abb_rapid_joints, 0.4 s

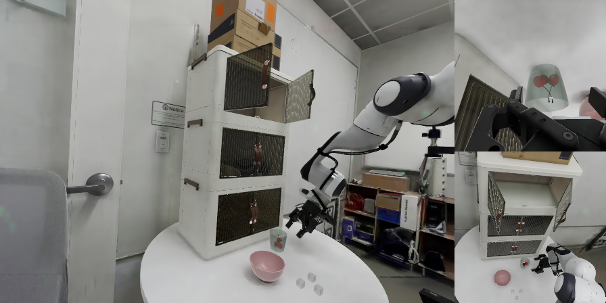R joints -33 55 10 -93 47 135 -131, 633 -164 77, 27 58 -76, -91 41 -1, 89. Camera 148 564 442, 82 -57 -2, -57 -82 7
MoveAbsJ [-33.3,55.3,9.7,-92.7,46.9,135.3,-131.1], vmax, fine, tool0;
g_MoveTo 88.8;

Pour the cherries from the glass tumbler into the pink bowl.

MoveAbsJ [-33.9,59.7,9.4,-86.7,44.9,131.1,-131.3], vmax, fine, tool0;
g_MoveTo 88.9;
